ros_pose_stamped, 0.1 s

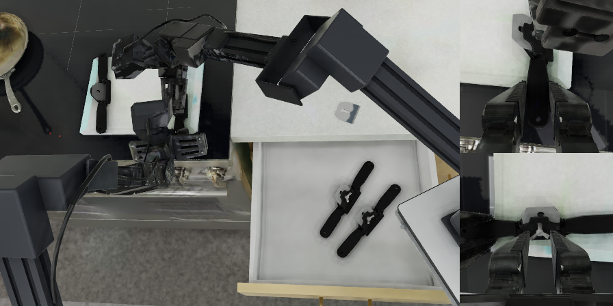R 505 35 51, 10 27 -96, 91 -41 -2, 23. L 446 65 28, 68 -27 -68, -37 -93 0, 24. Camera 2 3 850, 39 -2 -92, -42 -90 -16
right_pose: {position: {x: 0.5048, y: 0.0352, z: 0.0506}, orientation: {x: -0.830, y: -0.538, z: -0.117, w: 0.087}}
right_gripper: {position: 0.0226}
left_pose: {position: {x: 0.4455, y: 0.0646, z: 0.0279}, orientation: {x: 0.900, y: -0.175, z: 0.392, w: 0.075}}
left_gripper: {position: 0.0236}

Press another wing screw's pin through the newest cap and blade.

right_pose: {position: {x: 0.5067, y: 0.0365, z: 0.0476}, orientation: {x: -0.831, y: -0.537, z: -0.115, w: 0.087}}
right_gripper: {position: 0.0190}
left_pose: {position: {x: 0.4458, y: 0.0646, z: 0.0279}, orientation: {x: 0.900, y: -0.175, z: 0.392, w: 0.074}}
left_gripper: {position: 0.0124}
